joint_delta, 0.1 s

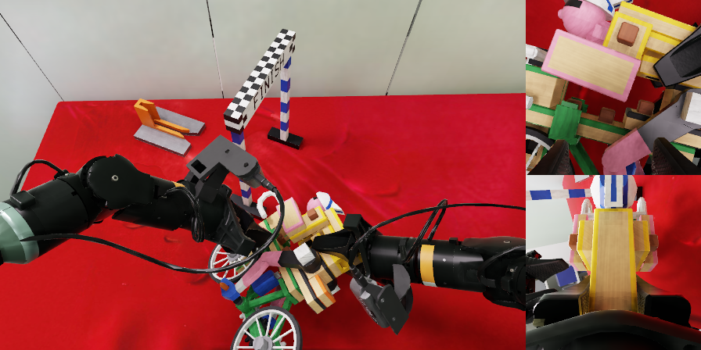R joints 21 75 -19 -82 -41 -39, 201 -79 165, 30 80 -52, -28 -44 -85, 31. L joints -32 84 -52 -51 42 44, 224 26 204, 3 -66 -75, -72 -53 44, 46. Camera 13 -3 693, 52 3 -85, -1 -100 -4

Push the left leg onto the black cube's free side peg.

R554467507558554553469 L522479537598378291506
